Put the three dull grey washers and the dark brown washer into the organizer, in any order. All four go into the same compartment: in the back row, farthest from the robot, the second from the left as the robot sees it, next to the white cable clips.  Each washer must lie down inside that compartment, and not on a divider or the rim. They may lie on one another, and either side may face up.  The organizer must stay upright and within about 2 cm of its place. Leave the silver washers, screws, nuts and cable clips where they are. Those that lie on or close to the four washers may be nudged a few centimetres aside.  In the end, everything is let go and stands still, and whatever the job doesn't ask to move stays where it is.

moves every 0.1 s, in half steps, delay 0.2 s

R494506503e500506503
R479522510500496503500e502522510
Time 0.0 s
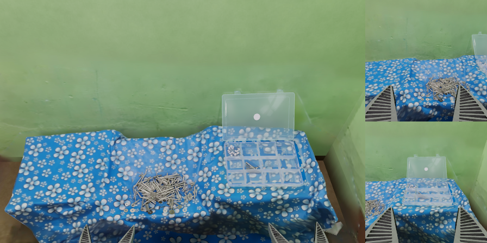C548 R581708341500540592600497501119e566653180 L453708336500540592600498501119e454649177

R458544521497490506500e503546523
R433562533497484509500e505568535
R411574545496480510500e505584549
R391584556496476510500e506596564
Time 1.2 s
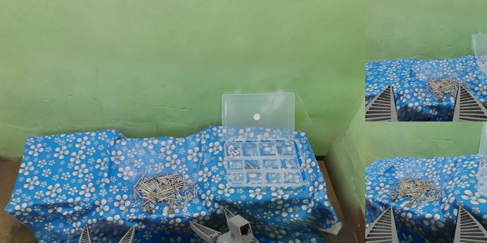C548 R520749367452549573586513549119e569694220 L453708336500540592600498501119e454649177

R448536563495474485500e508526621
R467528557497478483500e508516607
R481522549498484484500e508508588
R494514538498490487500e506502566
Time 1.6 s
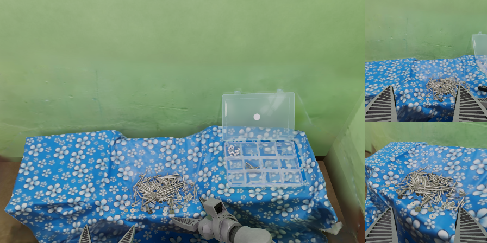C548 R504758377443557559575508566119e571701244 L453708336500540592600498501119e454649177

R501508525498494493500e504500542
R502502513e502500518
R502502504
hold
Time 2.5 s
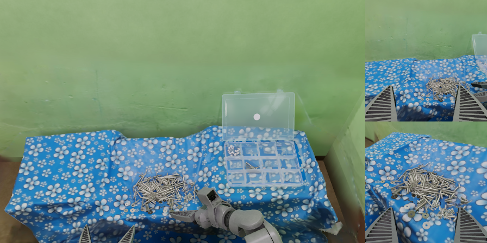C548 R502762384443562554571503570108e571702256 L453708336500540592600498501119e454649177

R483514509501508499460
R489510509501506499465
R489506506501506499489
R489506506501506499500
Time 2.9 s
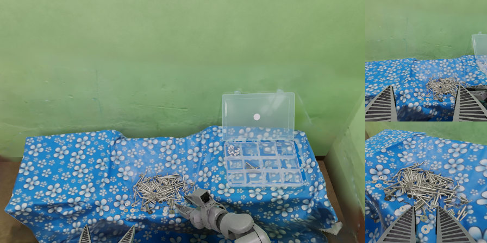C548 R500765387448562559575500566035e566701255 L453708336500540592600498501119e454649177

R490508504501504499500
R492508506501504499500
R492506506503504500500
R492502503
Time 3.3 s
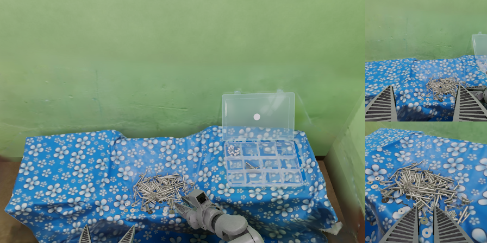C548 R498767388451563561578499563028e564701255 L453708336500540592600498501119e454649177

hold
hold
hold
hold
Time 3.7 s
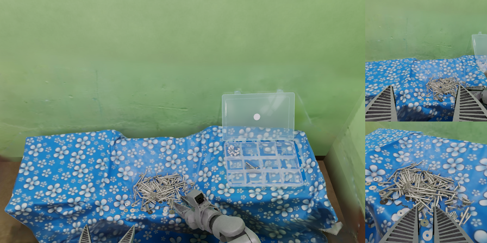C548 R497767389452562562578498562028e562701255 L453708336500540592600498501119e454649177

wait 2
R504506496500500500494
R505512491500500500494
R508514491
R510514493
R508512494
R510512496
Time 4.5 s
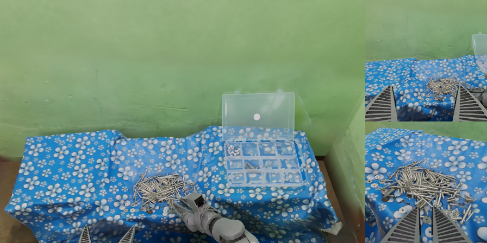C548 R497769387452562562578498562023e563701253 L453708336500540592600498501119e454649177

R510510496
R510508496
R507506498
R506502500
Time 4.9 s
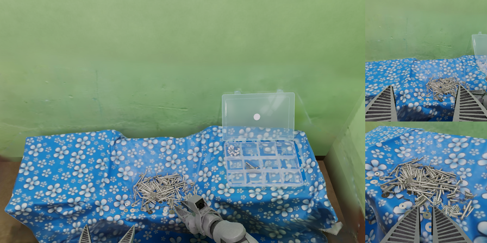C548 R498771386452562562578498562023e563701252 L453708336500540592600498501119e454649177

R506502500
R506502500
R506502500
R506502500
R506502500
R504502501
R504502501
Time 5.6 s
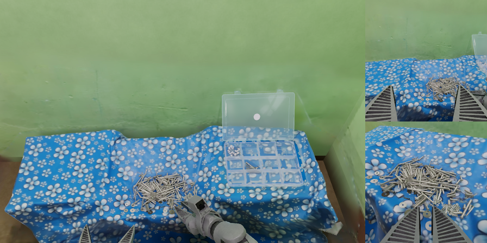C548 R498771386452561562578498562023e563701252 L453708336500540592600498501119e454649177

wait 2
R500496503
R497490506
R496492510
R493494513
R495498509
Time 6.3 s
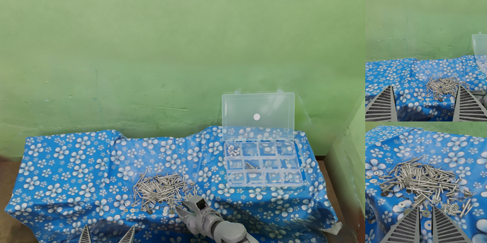C548 R499771386452562562578498562023e563701252 L453708336500540592600498501119e454649177

R497502503
R499504499
R500506497
R503508497
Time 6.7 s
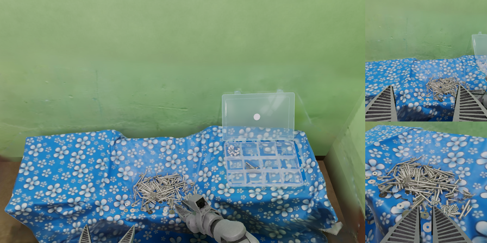C548 R499771387452562562578498562023e563701253 L453708336500540592600498501119e454649177

R503508497
R503506497
R503506497
R503506497
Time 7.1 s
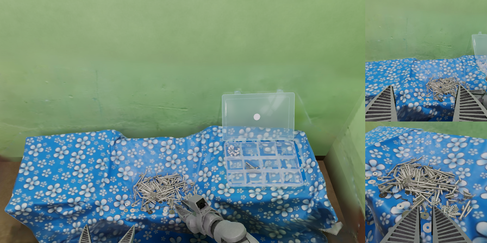C548 R498771387452561563578498562023e563701253 L453708336500540592600498501119e454649177

R503506497
R503506497
R503506497
R503506497
R503506497
R503506497
R501506499500500497500
R500506497
R501506499501498496500
R503506497
R503506497501496496500
R500506497
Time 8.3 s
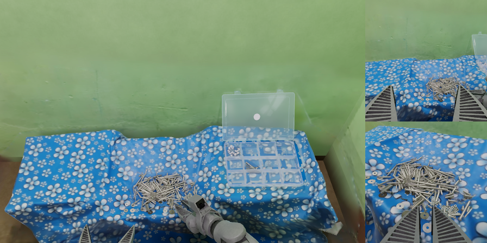C548 R498771387452561563578497562023e563701253 L453708336500540592600498501119e454649177

R500500500500500500500
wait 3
R499498501
R497494503
R494496503
R493500502
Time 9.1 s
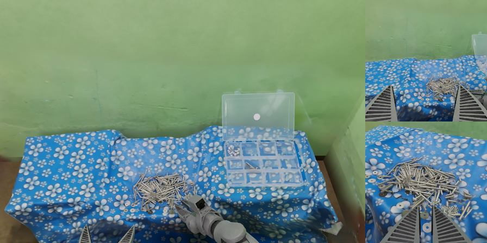C548 R499771387452561563578496563023e564701253 L453708336500540592600498501119e454649177

R496502499
R500506497
R501508496
R501508496
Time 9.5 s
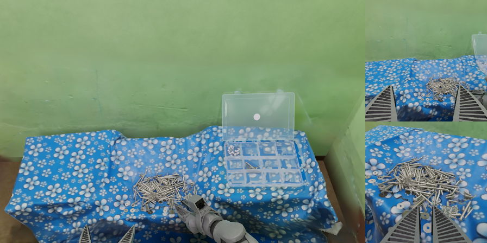C548 R498771387452561563578496563023e564701253 L453708336500540592600498501119e454649177

R501506496
R501506496
R501506496
R501506496
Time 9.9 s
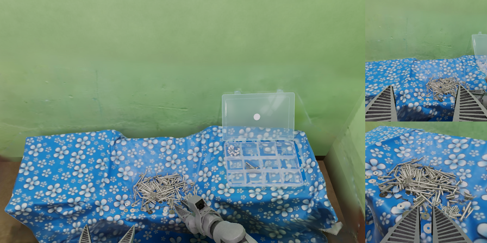C548 R498771387452561563578496563023e564701253 L453708336500540592600498501119e454649177

R501506496
R501506496
R501506496
R501506496
R501506496499500499485
R501506496499500499485
R500506494
R500506494
R500506494
R500506494
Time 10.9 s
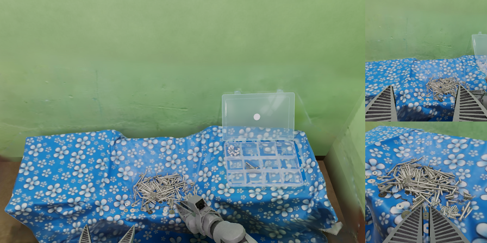C548 R498771387452561564578496563011e564701253 L453708336500540592600498501119e454649177

R500506494
R500506494
R500506494
R500506494
R500506494
R500506494
R508470497
R520434500
R541422520500504500500
R559432534499510499500
R559448537499510499500
R555454538500508497500
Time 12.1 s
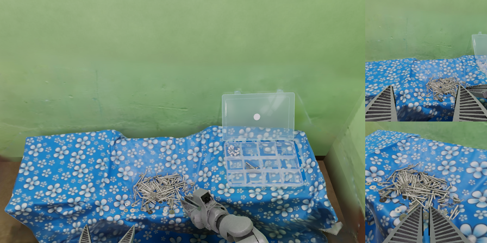C548 R505761388454562563579497561011e566701253 L453708336500540592600498501119e454649177

R545464531500508497500
R545462534499508499500
R550462537499508499500
R543462536501508499500
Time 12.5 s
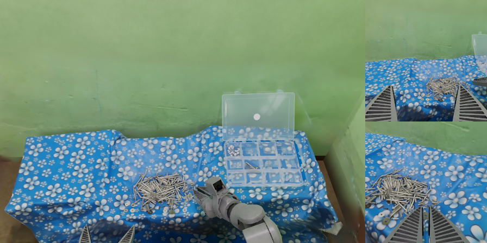C548 R516754394459564565583497555011e567701257 L453708336500540592600498501119e454649177

R543464533501508499500
R550462537499508499500
R545464534499506499500
R546466539501508499500
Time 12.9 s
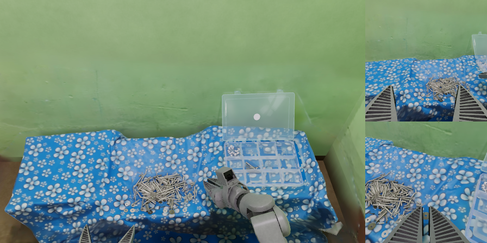C548 R524749399463565566586497551011e568701262 L453708336500540592600498501119e454649177

R552468541501510499500
R545472537499508499500
R545478540499506499500
R552480547499508499500
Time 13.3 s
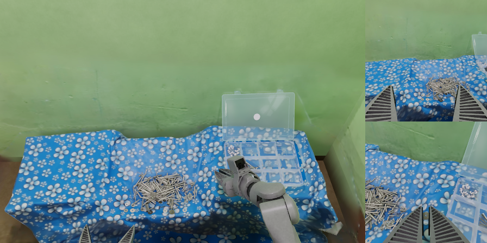C548 R536743407469567567589497545011e569700270 L453708336500540592600498501119e454649177

R545484540499506499500
R541486541499506499500
R548488546499508499500e495486543
R541488541500506500500e492486537
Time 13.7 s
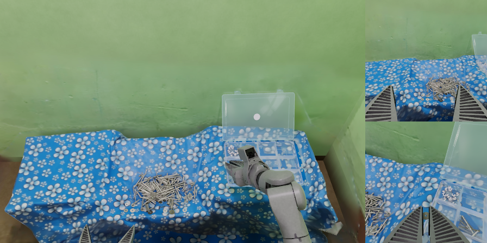C548 R546741415473568568592497540011e571698278 L453708336500540592600498501119e454649177

R538488544500506500500
R545488551499508499500
R544486547500508500500
R546490547501508499500
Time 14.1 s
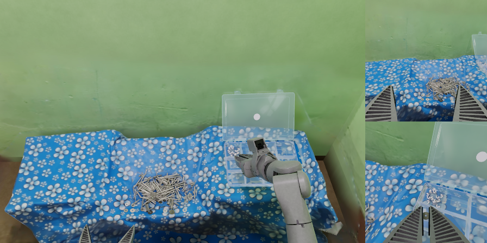C548 R556741423477570568594497535011e571696286 L453708336500540592600498501119e454649177

R551494551500510497500
R544492547499508499500
R528512543
R521538545
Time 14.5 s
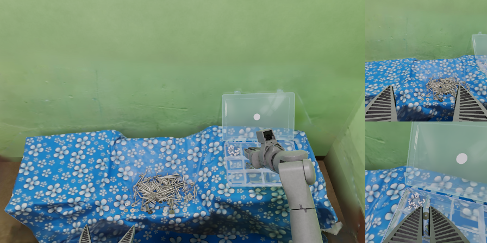C548 R566741431482571568596497528011e572692294 L453708336500540592600498501119e454649177

R511534532501500499500e486486520
R498526523e483490512
R485530519
R492526514
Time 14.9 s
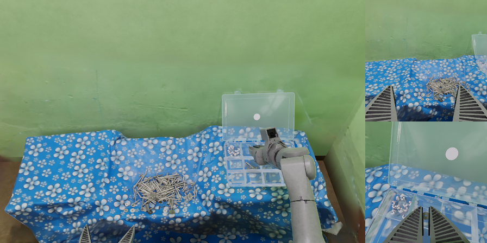C548 R571748437484572568596496527011e571689298 L453708336500540592600498501119e454649177

R490514513
R490504510501500501509
R492500509501500501509
R496454496501500501506
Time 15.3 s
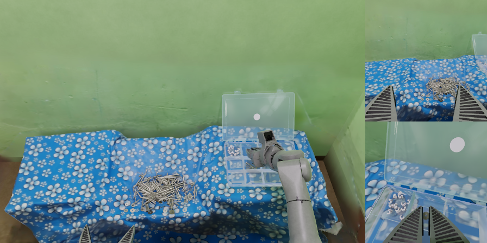C548 R571754439485572568596495527012e570688299 L453708336500540592600498501119e454649177

R500408483
R506390473503498500518
R513394466501500499518
R511438480501500499509
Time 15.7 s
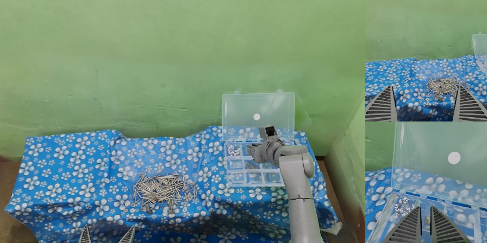C548 R570743437484571568596497527022e570688299 L453708336500540592600498501119e454649177

R504478496
hold
R499496501
R499496501
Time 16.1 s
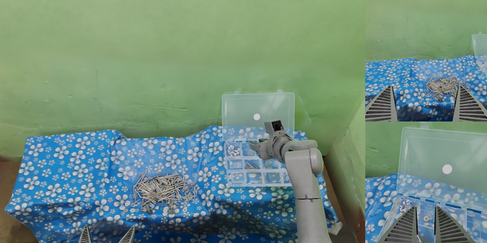C548 R572733433484571568596496527035e573690297 L453708336500540592600498501119e454649177

R499496501
R497496503
R497496503
R499496501
R497496500
R499496501
R499496501
R499498501
R497498503
R497496503
R499496501
hold
R496498502
R496498502
R499496501
R499496501
R497498503
R497498503
R497496500
R497496500
R476502482500498500496
R452508463501494501500
R450510460501494501500
R452512457501494501500
R447512455
R452512457500496500500e469516457
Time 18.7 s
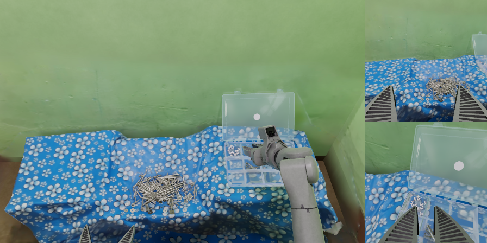C548 R564734427481570568595497530031e572693292 L453708336500540592600498501119e454649177

R449512457501494501500
R440510453501492501500
R447510457501494501500
R454510459501496501500
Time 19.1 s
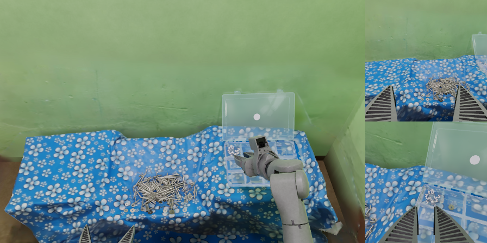C548 R554736418478570568594497533031e567696283 L453708336500540592600498501119e454649177

R448512456501494501500
R451508462501494501500
R452508460503494500500e462502453
R447510457503494500500e458500446
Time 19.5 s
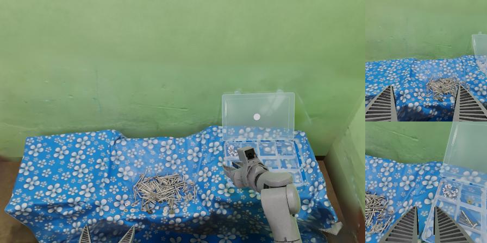C548 R544739409475569567593498537031e563698274 L453708336500540592600498501119e454649177

R438510458502494504500
R447512463503494503500
R445516462503494500500
R451516464
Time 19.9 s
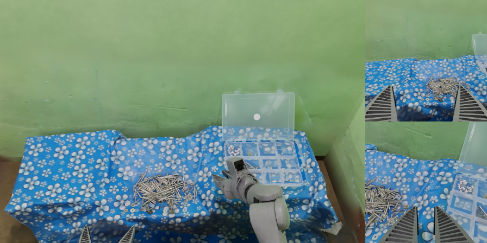C548 R534741401472568567591497541031e557699265 L453708336500540592600498501119e454649177

R451516467501496501500
R444518466503494503500
R448518467501494501500
R447522469501494501500
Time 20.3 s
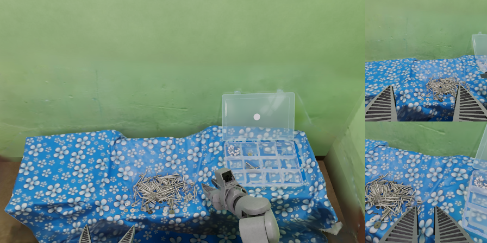C548 R524745394470568567590497544031e554698256 L453708336500540592600498501119e454649177

R443526470501494501500
R446528470500494503500
R443528473500494503500
R436530472503494503500
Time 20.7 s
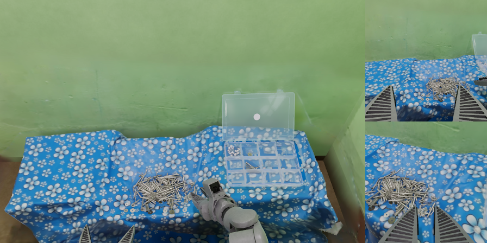C548 R514750388467567567588497547031e551697249 L453708336500540592600498501119e454649177

R440526473503494503500
R443532476500494503500e511502488
R443532482500494503500e515506495
R457532487503494500500
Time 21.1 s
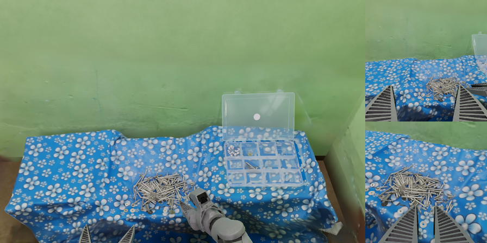C548 R503756383464566566586497550031e549696244 L453708336500540592600498501119e454649177

R470516494
R476516502
R476518508
R476514513e509506522
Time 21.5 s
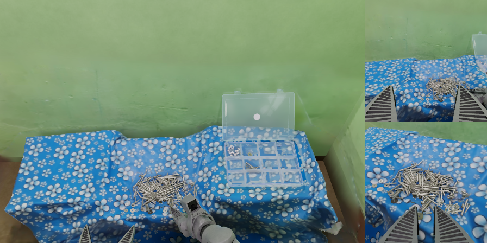C548 R496762380462565565585497553031e550696243 L453708336500540592600498501119e454649177

R481508515e515508522
R490508513
R489506509
R486504506
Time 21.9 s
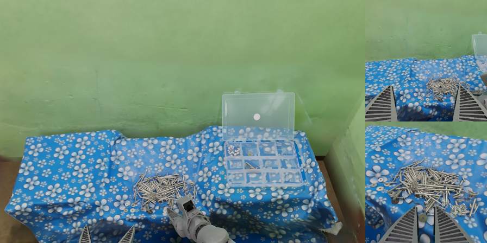C548 R493766382462565565585497553031e551697246 L453708336500540592600498501119e454649177

R485502507
R483502509e509506517
R486502509e512506517
R496502507
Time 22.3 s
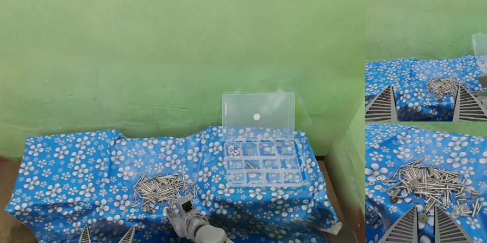C548 R491768382462565565585497553031e551697247 L453708336500540592600498501119e454649177

R496496504
R494494503
R494494503
R493494502
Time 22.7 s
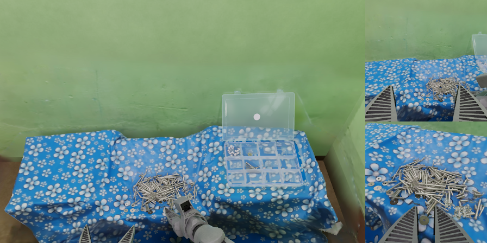C548 R491769383462565565585497553031e552698248 L453708336500540592600498501119e454649177

R493494502
R494496503
R496496502
R496496502
R496498502
R496498502
R496498502
R496496502
R496496502
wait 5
R501506496500500500494
R504512493500500500494
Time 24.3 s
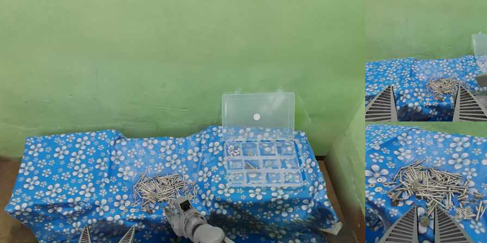C548 R490768383461565565585497553031e552698249 L453708336500540592600498501119e454649177

R504516490
R505518489
R507516490e516506498
R508516491e517506500
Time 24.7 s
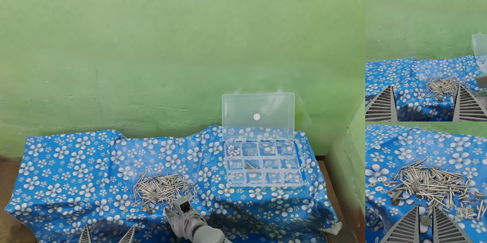C548 R490769383461564566585497553025e553698248 L453708336500540592600498501119e454649177

R510516493
R508512494
R506510494
R506510494
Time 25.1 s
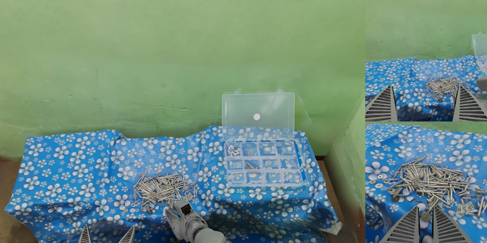C548 R491771382461564566585497553025e555698248 L453708336500540592600498501119e454649177

R506510494
R506510494
R504508496
R504508496
R504508496
R504508496
R506508494
R506506494496502502500
R506506494
R506506494
R503506494496502502500
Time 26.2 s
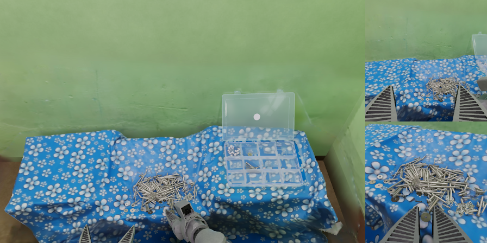C548 R491771382461564566585498553025e555698247 L453708336500540592600498501119e454649177

R503506494496504502500
R504506496496504502500
R503506494e507502501
R501506496497502503500e509504503
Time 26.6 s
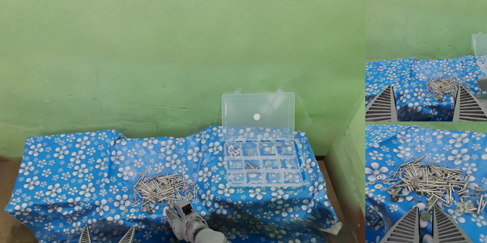C548 R491771382461564566586499551025e554698247 L453708336500540592600498501119e454649177

R503506497497502503500
R503506497
R501506496496502502500
R500500500500500500500
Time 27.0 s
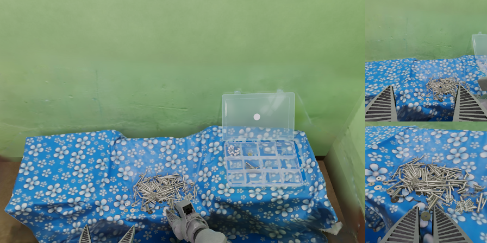C548 R491771382461564566587502550025e555698247 L453708336500540592600498501119e454649177

hold
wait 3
R501504496
R503508491
R503508494
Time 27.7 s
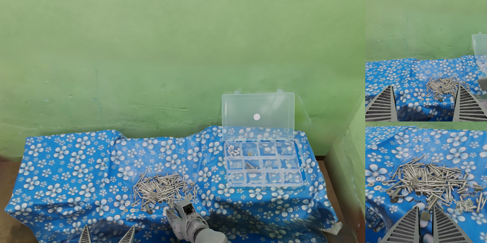C548 R491771382461564566587502550025e555698247 L453708336500540592600498501119e454649177

R503506494
R503506494
R501506496
R501506496
